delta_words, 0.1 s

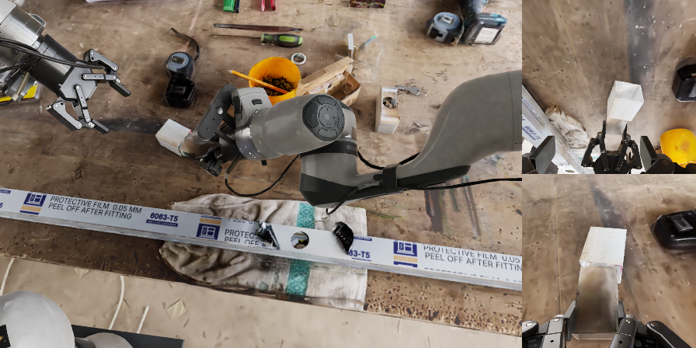R -152 672 398, -65 71 28, 40 0 92, 45. L -306 560 420, 55 82 -17, 29 0 96, 89. Camera 698, -4 89 45, 100 5 0

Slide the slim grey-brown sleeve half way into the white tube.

R right 1 down 1 away 6 tipaway 0 close 40 L right 0 tipaway 0 close 1
